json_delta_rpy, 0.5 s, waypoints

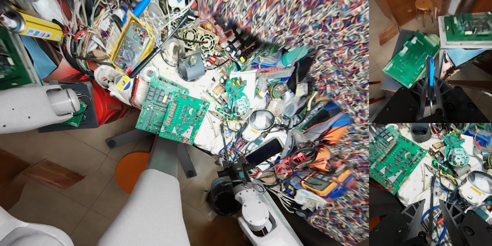R 186 -219 97, 39 32 -86, 65 -76 1, 28. L 89 492 -3, -28 42 -86, 81 59 3, 11. Camera 414 100 770, -27 -15 -95, 42 -91 2

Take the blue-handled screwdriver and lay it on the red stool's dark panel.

{"right": {"position": {"x": -3.5, "y": -4.7, "z": -20.3}, "rotation": {"roll": 0.4, "pitch": 0.5, "yaw": -3.2}}, "left": {"position": {"x": -8.6, "y": 23.5, "z": -68.1}, "rotation": {"roll": 7.2, "pitch": 7.3, "yaw": -25.4}, "grip": 0.00}}
